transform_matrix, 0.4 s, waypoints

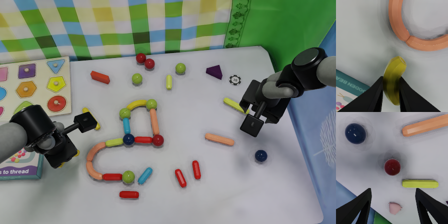R 381 -237 110, 0 0 -100, 61 79 0, 56. L 333 279 77, 2 -1 -100, -84 -54 -1, 19. Camera 43 40 830, 46 -5 -89, -11 -99 0
right matrix: -0.790 0.613 0.003 0.381 0.613 0.790 -0.001 -0.237 -0.003 0.001 -1.000 0.110; gripper: 0.056
left matrix: 0.540 -0.841 0.015 0.333 -0.841 -0.540 -0.009 0.279 0.016 -0.008 -1.000 0.077; gripper: 0.019

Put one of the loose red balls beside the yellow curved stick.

right matrix: -0.788 0.616 0.007 0.379 0.616 0.787 0.006 -0.241 -0.002 0.009 -1.000 0.079; gripper: 0.058
left matrix: 0.540 -0.841 0.015 0.332 -0.841 -0.540 -0.009 0.279 0.016 -0.008 -1.000 0.076; gripper: 0.011
